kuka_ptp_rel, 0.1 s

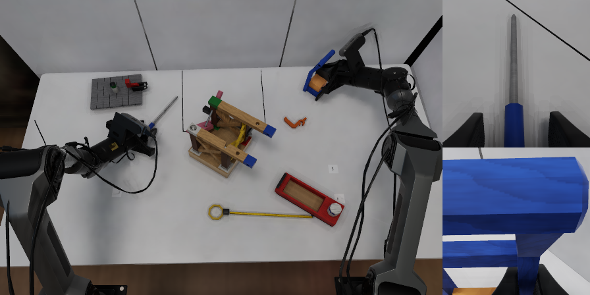R joints -14 155 -127 70 52 -100, 630 -298 55, 61 61 -50, 71 -70 0, 10. L joints 6 128 -55 53 -46 -18, 469 226 20, 69 -51 -51, -59 -80 0, 41. Camera 1 4 861, 43 1 -90, -3 -100 -2

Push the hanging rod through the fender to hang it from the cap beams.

R: GRIP(0.0)
L: PTP_REL {A1 -0.28, A2 0.46, A3 -0.56, A4 -0.24, A5 0.15, A6 -0.04}
L: GRIP(42.6)
